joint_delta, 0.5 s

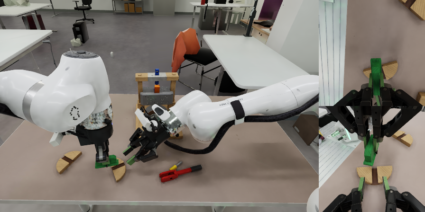R joints 144 -70 -103 -136 -21 160 -72, 300 90 47, -40 77 -50, 89 46 0, 34. L joints -9 -31 -35 -155 -21 125 -126, 264 156 83, -3 1 -100, 98 22 -2, 14. Camera -78 -1 563, 79 -2 -61, -1 -100 3

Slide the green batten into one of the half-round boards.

R512493495514496491497501 L504476490448470535445486
